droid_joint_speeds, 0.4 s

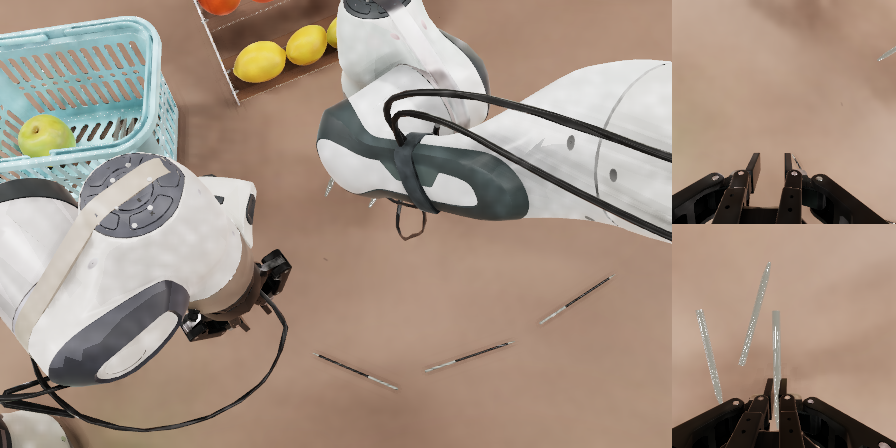R joints 67 50 -19 -80 22 127 65, 425 62 47, -5 4 -100, -39 -92 -1, 8. L joints -8 -25 -58 -157 -29 140 -81, 191 203 145, 3 2 -100, 66 -76 1, 30. Camera 7 -2 851, 39 14 -91, 8 -99 -12

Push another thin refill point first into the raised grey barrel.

[-0.32, -0.23, 0.27, -0.32, 0.14, 0.07, -1.05, 1.00, 1.29, 0.31, -1.41, 0.22, 0.44, 0.20, -0.83, 0.66]
